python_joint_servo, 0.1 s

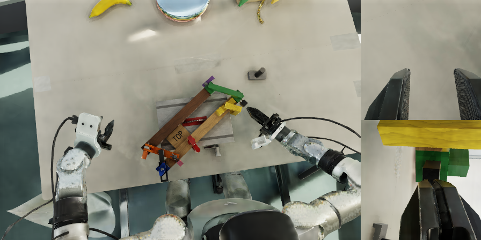R joints -49 -80 84 -7 -21 -6 -37, 305 -133 83, 72 67 -17, 12 11 99, 0. L joints -49 116 -64 -4 -94 11 -30, 297 291 170, 70 -30 -65, -39 -92 0, 28. Camera 176 101 833, 16 -2 -99, -10 -99 0
right.servo_j([-0.848, -1.399, 1.472, -0.125, -0.370, -0.113, -0.653])
right.gripper.move(0.000)
left.servo_j([-0.848, 2.023, -1.115, -0.067, -1.647, 0.192, -0.516])
left.gripper.move(0.028)

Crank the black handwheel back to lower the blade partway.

right.servo_j([-0.859, -1.378, 1.466, -0.114, -0.364, -0.107, -0.633])
left.gripper.move(0.029)
